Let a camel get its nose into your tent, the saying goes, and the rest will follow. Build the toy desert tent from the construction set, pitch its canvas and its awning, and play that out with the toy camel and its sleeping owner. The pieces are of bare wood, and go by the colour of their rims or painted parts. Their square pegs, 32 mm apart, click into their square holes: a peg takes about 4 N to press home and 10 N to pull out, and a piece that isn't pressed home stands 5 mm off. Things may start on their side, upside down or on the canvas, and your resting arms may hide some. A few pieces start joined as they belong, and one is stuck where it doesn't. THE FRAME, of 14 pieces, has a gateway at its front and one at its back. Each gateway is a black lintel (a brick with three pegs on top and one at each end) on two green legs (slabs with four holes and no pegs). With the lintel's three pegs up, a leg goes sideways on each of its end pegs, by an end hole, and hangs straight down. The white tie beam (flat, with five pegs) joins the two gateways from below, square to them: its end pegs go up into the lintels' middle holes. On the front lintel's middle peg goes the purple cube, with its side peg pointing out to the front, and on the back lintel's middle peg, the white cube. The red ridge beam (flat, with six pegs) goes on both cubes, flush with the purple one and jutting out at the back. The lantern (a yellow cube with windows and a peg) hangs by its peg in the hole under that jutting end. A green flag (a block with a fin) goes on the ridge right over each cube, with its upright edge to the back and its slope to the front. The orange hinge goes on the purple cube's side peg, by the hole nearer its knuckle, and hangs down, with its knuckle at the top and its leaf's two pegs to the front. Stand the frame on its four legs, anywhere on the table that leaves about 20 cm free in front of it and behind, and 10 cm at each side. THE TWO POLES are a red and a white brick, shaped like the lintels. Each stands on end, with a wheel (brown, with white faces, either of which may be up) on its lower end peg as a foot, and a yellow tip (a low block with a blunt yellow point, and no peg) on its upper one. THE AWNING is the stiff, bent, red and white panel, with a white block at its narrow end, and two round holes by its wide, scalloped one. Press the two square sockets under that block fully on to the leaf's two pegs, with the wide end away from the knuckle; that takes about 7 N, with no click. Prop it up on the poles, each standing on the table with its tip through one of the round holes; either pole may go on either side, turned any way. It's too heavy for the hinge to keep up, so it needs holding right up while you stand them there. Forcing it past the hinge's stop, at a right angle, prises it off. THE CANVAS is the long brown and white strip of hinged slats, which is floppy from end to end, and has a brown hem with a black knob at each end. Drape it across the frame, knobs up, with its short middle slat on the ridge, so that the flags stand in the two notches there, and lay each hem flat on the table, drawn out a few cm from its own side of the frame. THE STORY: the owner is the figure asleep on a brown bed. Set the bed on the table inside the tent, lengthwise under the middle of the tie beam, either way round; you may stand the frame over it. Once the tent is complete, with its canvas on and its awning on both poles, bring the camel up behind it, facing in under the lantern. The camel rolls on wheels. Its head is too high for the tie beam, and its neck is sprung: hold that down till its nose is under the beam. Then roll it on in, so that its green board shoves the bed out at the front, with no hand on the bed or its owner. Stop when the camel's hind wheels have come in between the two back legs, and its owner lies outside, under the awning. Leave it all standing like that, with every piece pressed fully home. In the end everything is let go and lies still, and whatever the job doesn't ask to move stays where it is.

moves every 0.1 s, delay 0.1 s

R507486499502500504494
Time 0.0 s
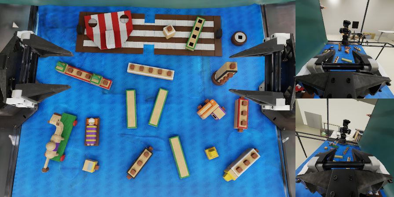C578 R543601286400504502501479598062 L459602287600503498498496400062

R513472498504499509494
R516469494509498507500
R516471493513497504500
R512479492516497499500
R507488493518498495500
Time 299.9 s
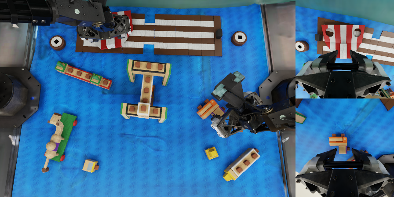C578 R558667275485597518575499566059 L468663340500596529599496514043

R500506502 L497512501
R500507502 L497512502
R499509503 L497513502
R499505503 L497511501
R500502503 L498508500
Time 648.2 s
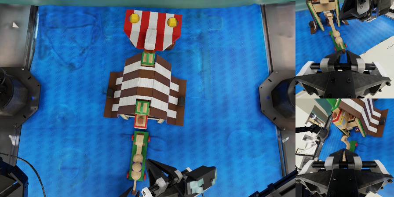C578 R499645239443551565578558523000 L490664216547550573585498447014

R493494500500500506500 L501498498
R494491502500500504500 L501498499
R495491504500500503500 L501498498
R494492506500500503500 L501497498
R493493508 L501497499
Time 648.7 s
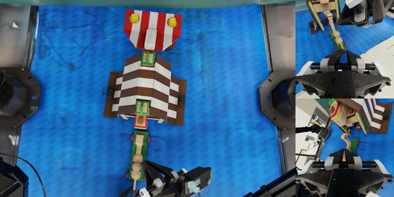C578 R497648238441550564576560523000 L490664216547550573585498447014

R493493509 L501497498
R494492510 L501498499
R496489508 L501497498
R498488506 L501497498
R498488505 L501497498
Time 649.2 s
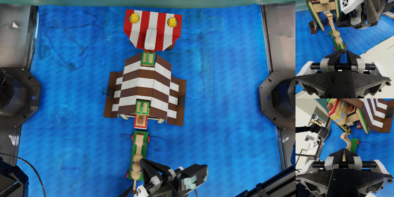C578 R496650239441550564576561523000 L490664216547550573585498447014

R498488505 L502497498
R498488506 L501497498
R498488506 L500498499
R498487506 L501499499
R498487506 L501498499
R499488506
R499488506 L500499499
R498487506 L501498499
R498487506 L501498499
R499488506 L501498498
R498487506 L501498499
R499488506 L500499499
R498487506 L500498498
R498488506 L501498499
R498487506 L500499498
R498487506 L500498499
R498487506 L501498499
R499489505 L501498499
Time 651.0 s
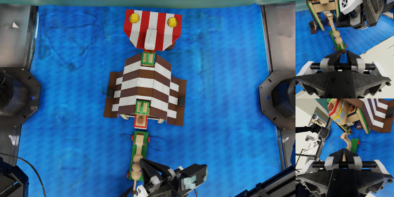C578 R495650239441549564576561523000 L490664216547550573585498447014

R500490503 L501498499
R501492502
R501493501 L501498499
R500492502
R501493502
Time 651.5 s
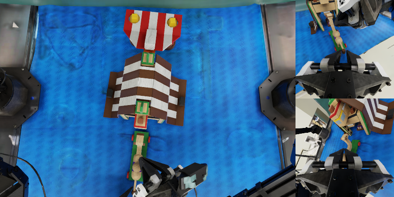C578 R495648240441548564575561523000 L490664216547550573585498447014

R501495500
R500496500
R500496501
R500496500
R500496501
R501496500
R501496500
R500496500
R501496500
R500496501
R500497500
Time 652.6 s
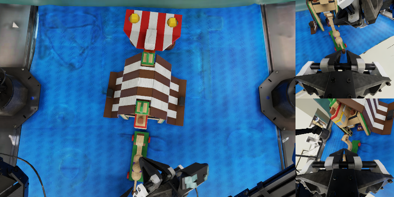C578 R495647240441548564575562523000 L491663216547550573585498447014

R500498500
R500498501
R500498500
R500498501
R500498501
R500497500
R500498500
R500497500
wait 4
R496504505
R493508508
R490512512
R489515514
R493521511
R498527509
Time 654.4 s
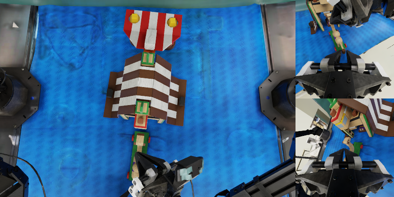C578 R491648245440548564574564522000 L491663216547550573585498447014

R501523504
R501521505
R502520507
R502522509
R501518507
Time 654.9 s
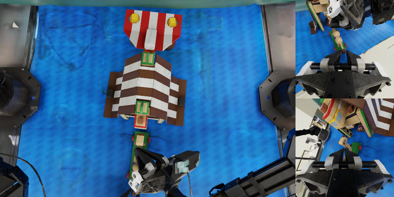C578 R492654247440548564574564522000 L491663216547550573585498447014

R501516506
R502515507
R502516508
R502515507
R501514508
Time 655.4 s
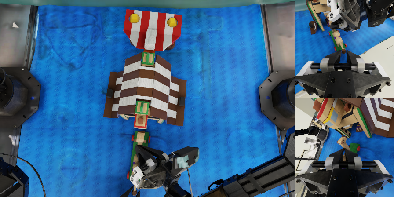C578 R492656249439548564574564523000 L491663216547550573585498447014

R501514509
R501512508
R501511507
R501510505
R501510504
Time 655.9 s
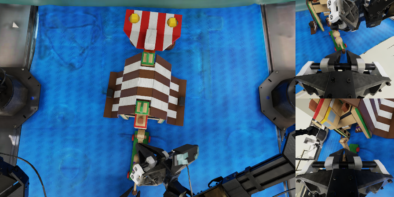C578 R492657250439548564574563523000 L491663216547550573585498447014

R501510504
R501510504
R501509503
R501507503
R500504502
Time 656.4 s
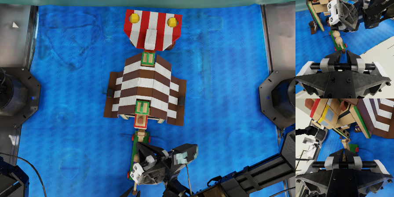C578 R492659251440548564574563523000 L491663216546550573585498447014

R500502501
hold
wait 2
R501501505 L500501505
R501500511 L501500511
R502499518 L501499518
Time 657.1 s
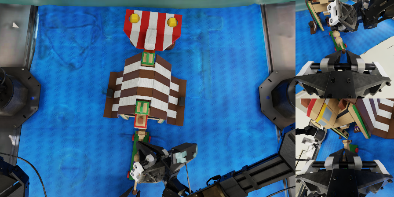C578 R492660252441548565575562523000 L491664217547549573585498447014

R502496521 L502497522
R502494521 L502497525
R501494519 L501497523
R500494515 L501498518
R501494511 L501498515
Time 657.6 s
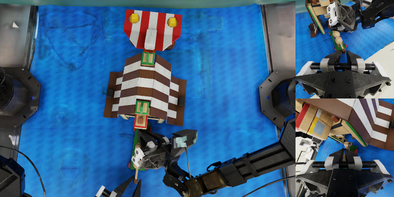C578 R493661261441548565575561523000 L492664225547549573585498447014

R501494510 L500497513
R500493509 L500497512499499500490
R499493505 L500498512
R499493502 L500498511
R500493500 L501498509
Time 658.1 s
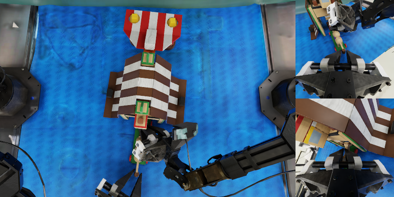C578 R494661265441548565576561523000 L492664229547549573585498447014

R499493498 L501498509
R499493497 L501498511
R499493496 L501498510
R500493495 L501497508
R500493494 L501498508
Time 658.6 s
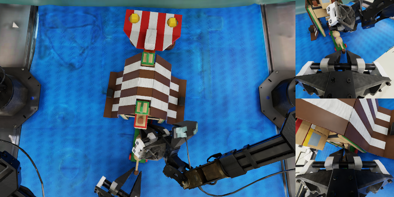C578 R494660266442548565576561522000 L492664230548549573584498446014

R500494495 L501498507
R500495495 L501498507
R500495495 L501497506
R500495496 L501497506
R500495495 L501497506
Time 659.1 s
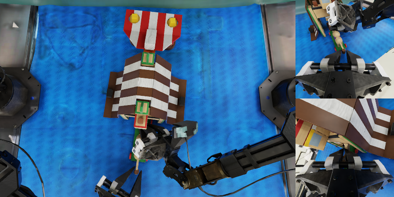C578 R494660266441548565575562522000 L492664230548549573584499446014

R500496496 L501498506
R500498496 L501497506
R501498497 L500498504
R501499498 L499498503
R500499497 L499498502
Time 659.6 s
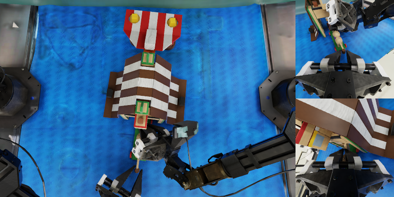C578 R493659266441548565575562522000 L492664231547549573585499447014

R500500497 L499499503
R500500497 L499498502
R500500497 L499498502
R500500497 L500498502
R500500497 L500498503
R500500498 L500498503
L499498502
L500498503
R500500498 L500498503
L499498502
L500498503
L500499502
L499498502
L500498503
L500499502
R499493499500500501508 L500498503499498500508
R499487499 L500498503
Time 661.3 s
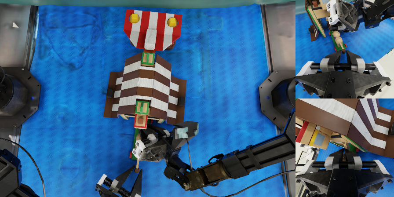C578 R494659265441548565575562523000 L492664231547549573584498447014

R500486498 L500498502
R500486498 L500498502
R507488496 L499498500
R514488492 L499498500
R521486485
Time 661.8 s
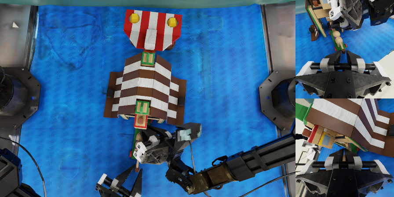C578 R496654263440548564575562523000 L492664232546550573585498448014

R524484481
R527483479
R529482478
R524485484 L501498499
R518483487499501500530 L502494508500500499500
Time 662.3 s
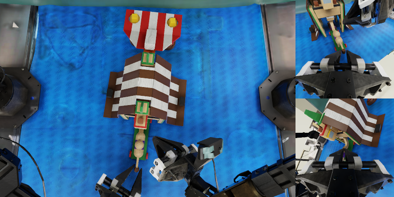C578 R507648252439547564574563523000 L492664232546550574585498448014

R514480490499501501530 L504489517499500498500
R508471497496501503519 L504491521
R502463502494500505500 L505497522
R499466506494500504500 L503501518
R497467513495499504500 L503502516
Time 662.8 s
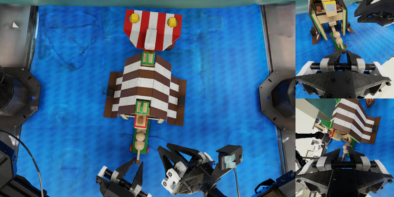C578 R510635249436548560570568520029 L493661238546550573586495449014

R495466518495499504500 L502502516
R492463524495499504500 L502502517
R493475520497500503500 L502502512
R494477523498499502500 L502502512
R494476526499497502500 L502502514
